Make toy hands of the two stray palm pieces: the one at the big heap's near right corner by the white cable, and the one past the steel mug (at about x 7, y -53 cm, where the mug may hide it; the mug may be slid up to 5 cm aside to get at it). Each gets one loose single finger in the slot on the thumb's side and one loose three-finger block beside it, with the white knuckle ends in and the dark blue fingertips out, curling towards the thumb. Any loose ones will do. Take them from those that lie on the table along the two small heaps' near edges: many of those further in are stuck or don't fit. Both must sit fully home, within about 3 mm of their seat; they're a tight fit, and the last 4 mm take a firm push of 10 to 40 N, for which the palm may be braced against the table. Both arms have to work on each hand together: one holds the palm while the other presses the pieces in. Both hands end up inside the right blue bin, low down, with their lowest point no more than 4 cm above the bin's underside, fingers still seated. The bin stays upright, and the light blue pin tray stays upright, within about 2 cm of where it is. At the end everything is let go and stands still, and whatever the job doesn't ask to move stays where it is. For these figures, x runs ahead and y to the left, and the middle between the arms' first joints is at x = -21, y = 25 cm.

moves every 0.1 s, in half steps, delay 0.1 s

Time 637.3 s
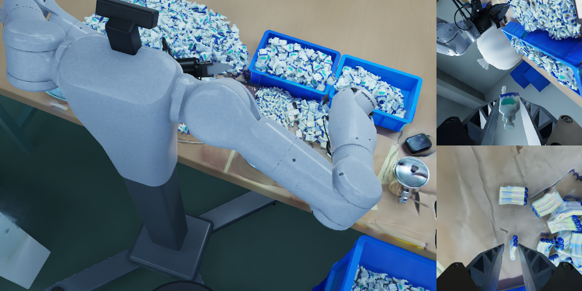C563 R595806408519597517432500573017e562710330 L512760444599501513490574567023e383721457

hold
hold
hold
hold
R500500500500500500484
R500500500500500500484
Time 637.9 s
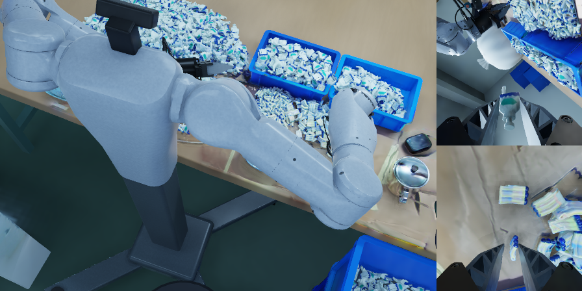C563 R595806408519597517432501573006e562710330 L512760444599501513490574567023e383721457

R500500500500500500495
hold
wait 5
R499482498 L500502508488502503490
R497466497 L502502514474506505490
R483430505510486497496 L500500531453508508490
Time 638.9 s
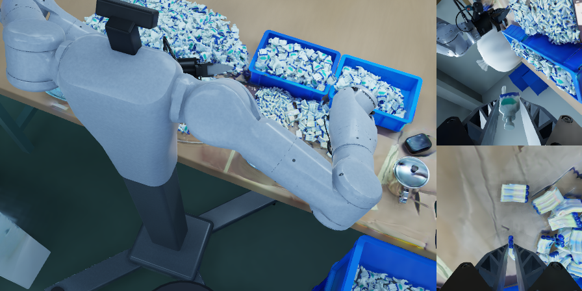C563 R596802408519597517432501573006e560709328 L512761444599505510490580559023e382720457

R472402510515472496496 L499502542435510513490
R446414539523462494496e471474454 L499498552432506516490
R427438567528456490496e491462475 L500500554433504520490
R409458578525450485496 L501500551433502522490
R409464586525452483496 L501500551434498524490
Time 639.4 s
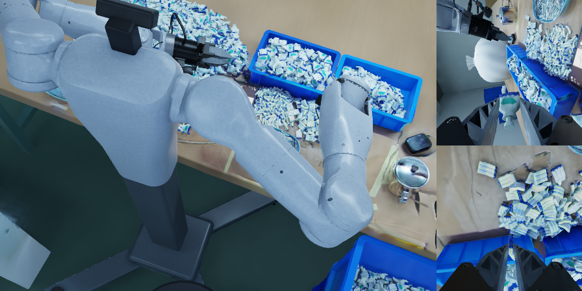C563 R582782422518588544410496544005e557706321 L512763453597524493476597499023e379714458

R404468591526454483496 L501500549435496528490
R406466591528454480496e529472530 L503502549435496529490
R404468590527456476496e538466542 L505500548438492531490
R404470590526456474496 L505502548439490535490
R402470590528458472496 L504500547439488537490
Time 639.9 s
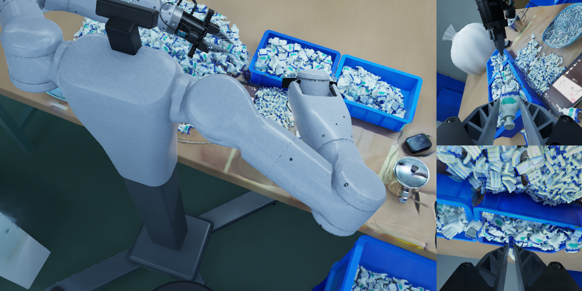C563 R560773446512570571401510507005e563700331 L512765463587543476452566441023e385710462

R406468591529460470496 L505500548442484538490
R400468592529462468496 L506502546444482540490
R403468594530464463496 L506504546445482541490
R393478588529464461496 L506504546446478545490
R389488583529466461497 L506504548448476547490
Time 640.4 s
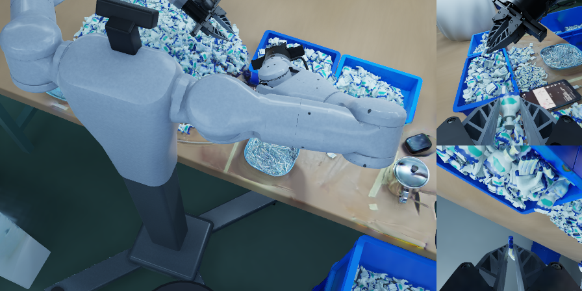C563 R539763470507542591411543487005e573691360 L512767473572558462451503413023e399706466

R407506554515478477497 L508504545453476548490
R430520525502490493497 L508506545456474551490
R467514507e494516531 L511508526467480540490
R486508502e499510504 L515510510480486526490
L506508500491492513490
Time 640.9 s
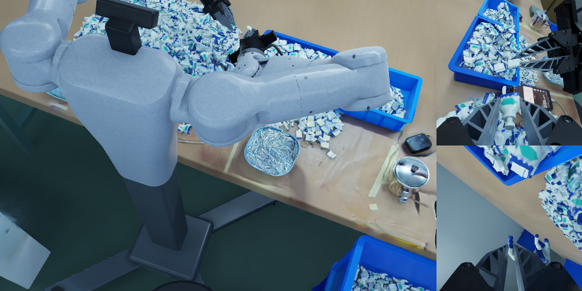C563 R525764478502535594417553482005e572691383 L513769480556567451476457413023e416704468

hold
hold
hold
hold
R498506499
R492510500502498499497
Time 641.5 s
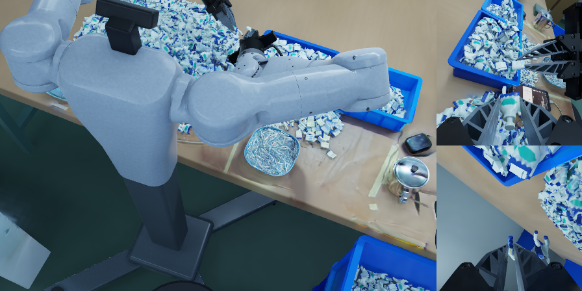C563 R525765477502535594417553482005e571692384 L513769481556567452478456413023e418704467

R481522499504496499497
R475530498505496497497
R473528501503496497497
R478520502502496499497
R488510501
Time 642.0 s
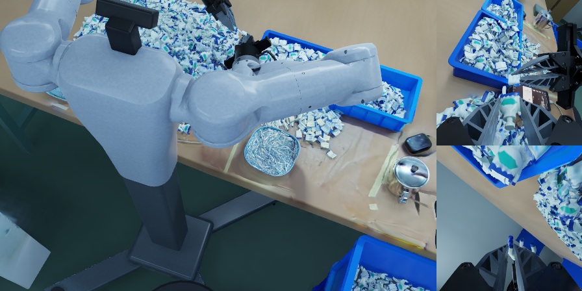C563 R521770478500531595419555482005e570695389 L513769481556567452478456413023e418704467

R494504502
hold
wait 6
R496500501501498502496
R493500504499496504497
R493500504
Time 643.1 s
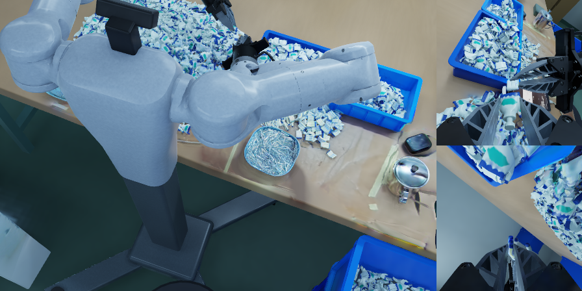C563 R519770478498532595418554480005e569696391 L513769481556567452478456413023e418704467

R495496503
R495496503
R492496502
R494498502
R494498502
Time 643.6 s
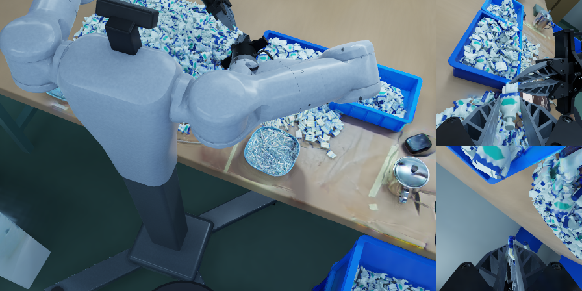C563 R519770479498532595418554481005e569696391 L513769481556567452478456413023e418704467

R494498500
R496498499
R496498499
R496498499
R496498499
R496498499
R496498501
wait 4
R492498502
R489496505502498501497
R482494509
R476492510503494503497
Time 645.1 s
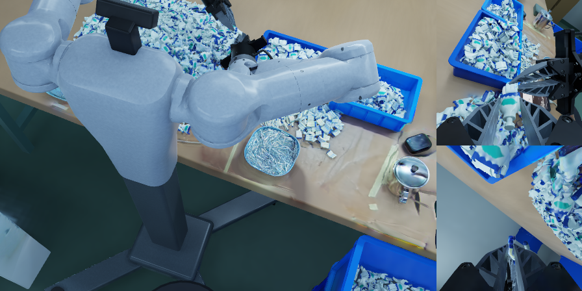C563 R518770479498531595418554481005e569696392 L513769481556568452478456413023e418704467

R474490513503492503497
R471488514503492503497 L505498497
R474488511503494503497 L507498496
R475488509503494503497 L508498492
R477488506503494503497 L508498492
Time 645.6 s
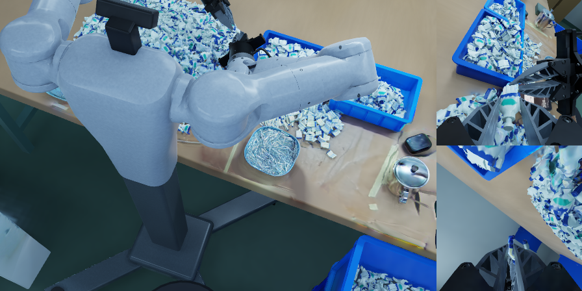C563 R517770481497532595418554480005e568696393 L512770482556568453479456413023e418704467

R477488506503494503497 L508498490
R479488506503494503497 L508498490
R479488506503494503497 L508498490
R479488506503494503497 L508498492
R479488506503494503497 L508498492
R479488506503494503497 L508498492
R481490505503496503497 L510498489
R481490505503496503497 L508498490
R481490505503496503497 L508498490
R481490505503496503497 L508498492
R481490505503496503497 L508498492
R483490505503496503497 L508498492
R483490505502496501497 L508498492
R483490505502496501497 L508498490
R483490505503496503497 L508498490
R483490505503496503497 L508498492
R483490505503494503497 L508498492
R483490505503494503497 L508498492
R484490502 L508498490
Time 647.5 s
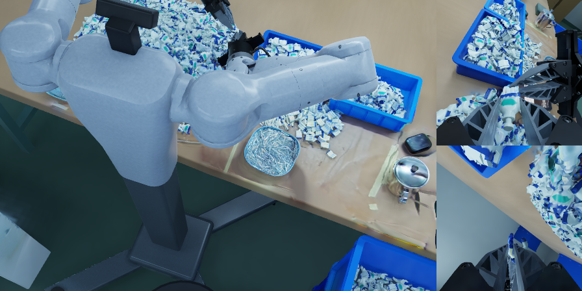C563 R516770481496531595418553479005e568696393 L512770482556568453479456413023e418704467

R484490502 L510498489
R484492502 L508498490
R482492503 L508498490
R483490505 L508498490
R491492498502498501497 L508498490
R498496492500502500497 L508498490
R504496491 L508498492
R506500492500502500497 L507500494
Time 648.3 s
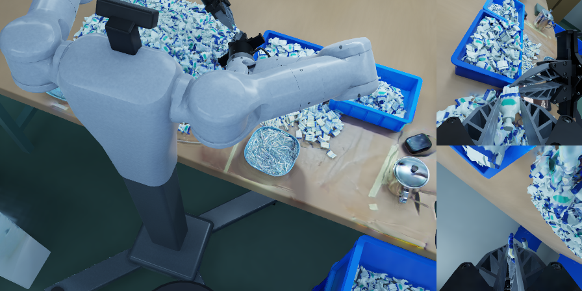C563 R517769480497531595418554480005e568696393 L513769481556568452478456413023e418704467

R503500495 L503500497498500501514
L502500499498500501511
L502502499500500500508
R508506500
R508506500
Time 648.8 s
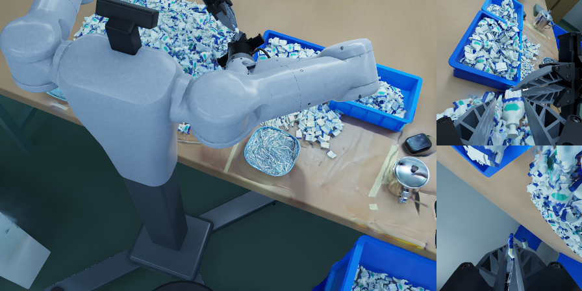C563 R516769479497531595418553480005e569696392 L514769481556568452478456413033e419704467

R508504498
R517506487 L491492506
R529508476 L485484512
R567508464487504499497 L479474522
R602506456477508500497 L476468525
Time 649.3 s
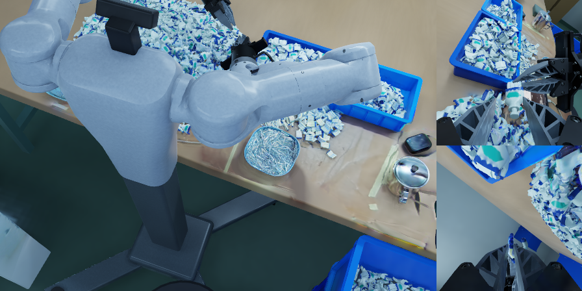C563 R521771475496535594418552477005e570694384 L511767482556567451478455413033e417703468

R633494465477514498497 L479472522
R640490473474516496497 L484478519
R643484477472518497497 L492488510
R643482479475518498497 L497496505
R641482477477518500497
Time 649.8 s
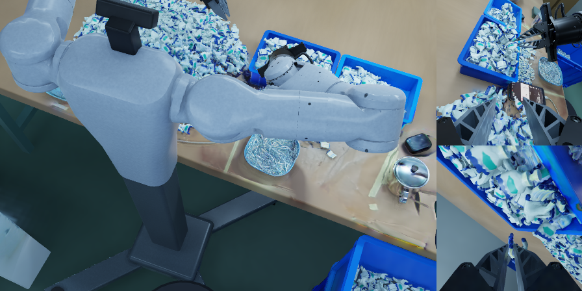C563 R552772466505560580417547470005e573690357 L508763485556567451478455413033e415701468

R641484477475516498497
R639484478475516498497
R639484478474516496497
R636488474472516497497
R635490477472514495497
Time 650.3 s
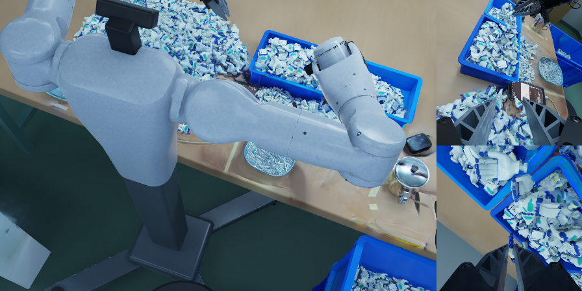C563 R585771458513579560413539469005e571692348 L508763485556567452478456413033e415701468

R633490477472512495497
R632490475470512496497
R632490475469514494497
R632494474469514494497
R627506473469512494497
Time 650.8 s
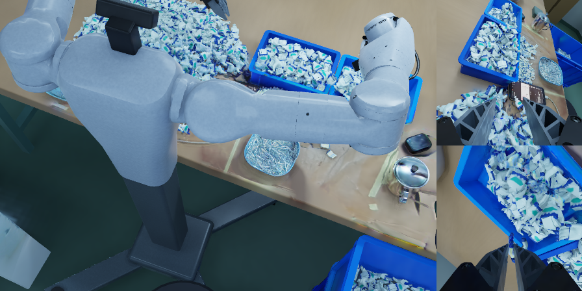C563 R618770451520591535410532469005e573685362 L508763485556567452478456413033e415700468

R627514471467512494497
R583528478476506494497
R544538488486502493497
R513530493494502500497
R503510497
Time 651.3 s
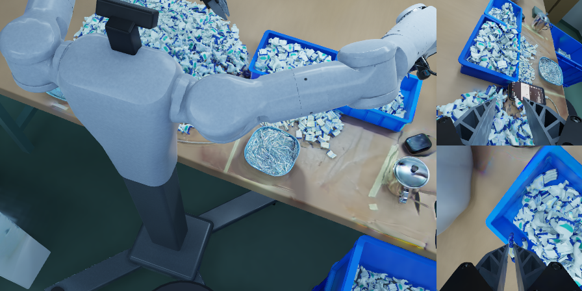C563 R636776447525595518410530469005e572683381 L508763485556567452478456413033e415700468

R500500500
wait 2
R508516500
R516532500
R522550496
R522558498
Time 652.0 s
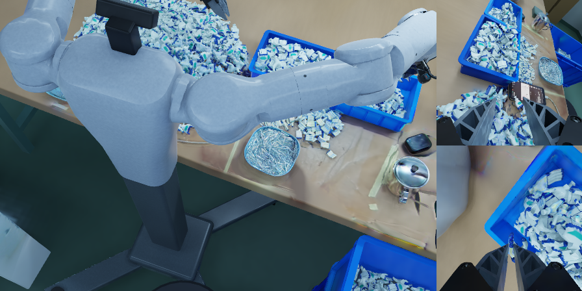C563 R639781447525595520410530470005e571687385 L508763485556567452478456413033e415700468

R514556498
R506552498
R502538499
R502528499
R501518502
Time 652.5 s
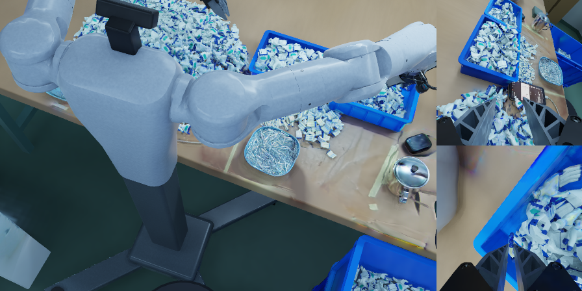C563 R641791447525595519410530469005e569696391 L508763485556567452478456413033e415700468

R500512500
R500506500
hold
hold
hold
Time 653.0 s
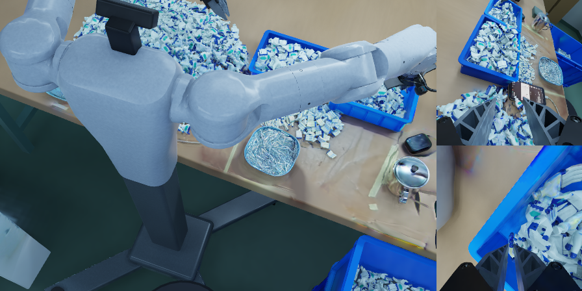C563 R641793447525595518410530469005e569698392 L508763485556567452478456413033e415700468

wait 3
R500500500500500500514
R500500500500500500510
R500500500500500500506
hold
hold
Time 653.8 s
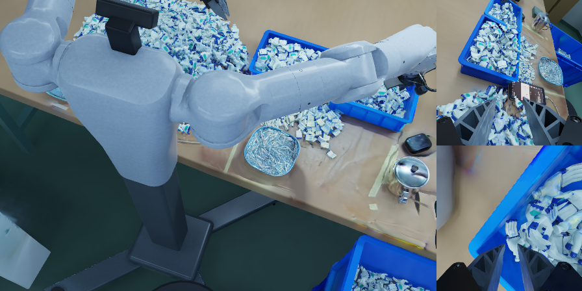C563 R641793447525595518410530469015e569697392 L508763485556567452478456413033e415700468

hold
R500496500
R498492501
R497474497
R500456492
R498420499
R491394504
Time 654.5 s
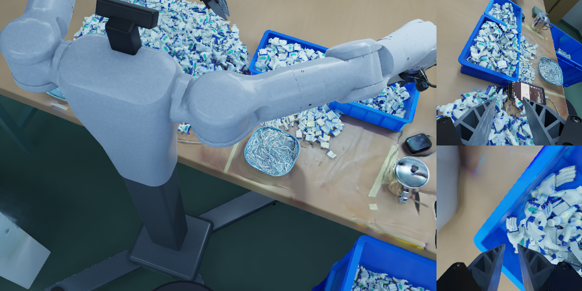C563 R639785447525595517410529468015e570691389 L508763485556567452478456413033e415700468

R490404511
R494430510
R498468501
R501490498
R502500493
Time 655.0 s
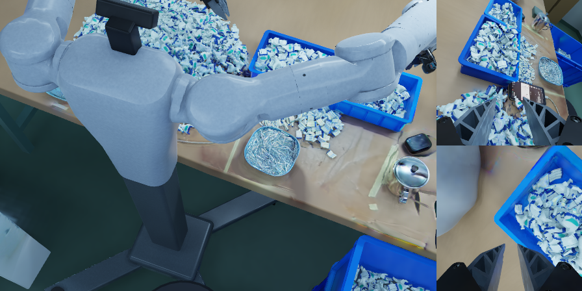C563 R637770449525595519410530469015e571682383 L508763485556567452478456413033e415700468

R503500495
R501500496
R501502496
hold
hold
hold
